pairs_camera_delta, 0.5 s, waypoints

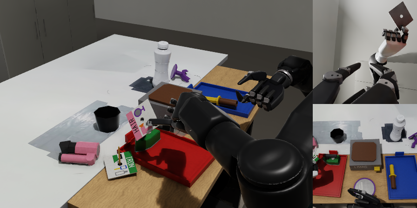R 221 -45 915, -79 -12 -60, -25 96 14, 16, tips 21 76 203, 16 114 201, 3 68 134, -20 76 137, -43 84 138. L -12 52 853, -80 10 60, 60 23 77, 2, tips 7 98 181, 9 124 177, 20 97 133, 42 104 129, 65 111 125. Camera 578, 1 -88 -48

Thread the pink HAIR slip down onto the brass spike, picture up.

R: position x=+0 y=+0 z=+0 rotation rx=+0.0 ry=+0.0 rz=+0.0 grip=+6 thumb thumb_x=+0 thumb_y=+1 thumb_z=+0 index index_x=+0 index_y=-1 index_z=+0 | L: position x=-39 y=+33 z=-8 rotation rx=-17.6 ry=-4.2 rz=+8.7 grip=-2 thumb thumb_x=+0 thumb_y=-1 thumb_z=+0 index index_x=+0 index_y=+1 index_z=+0
